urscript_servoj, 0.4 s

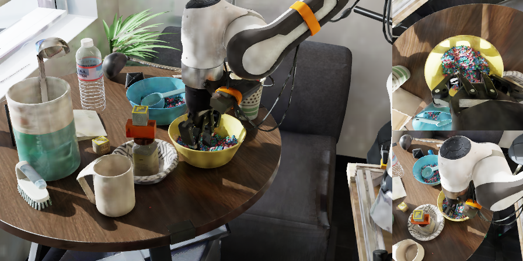R joints 16 -5 -4 -130 -2 126 42, 494 104 31, 0 0 -100, 47 88 0, 42. Camera 361 1142 730, 12 -84 -53, -99 -14 0
servoj([0.2754, -0.0909, -0.0638, -2.2769, -0.0263, 2.1922, 0.7291])
rq_move(133)

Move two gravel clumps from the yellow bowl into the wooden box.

servoj([0.2748, -0.0926, -0.0637, -2.2787, -0.0261, 2.1903, 0.7304])
rq_move(255)
